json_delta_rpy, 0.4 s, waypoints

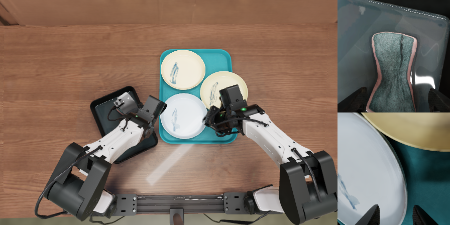R 284 -108 53, 17 38 -91, -37 -83 -42, 31. L 317 178 49, 48 36 -80, 61 -79 0, 56. Camera 51 32 900, 31 0 -95, -1 -100 -1

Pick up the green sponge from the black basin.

{"right": {"position": {"x": -4.5, "y": 3.8, "z": -25.9}, "rotation": {"roll": -1.1, "pitch": 1.6, "yaw": -0.9}}, "left": {"position": {"x": 13.7, "y": 13.1, "z": -27.8}, "rotation": {"roll": 0.5, "pitch": 1.4, "yaw": -1.0}}}
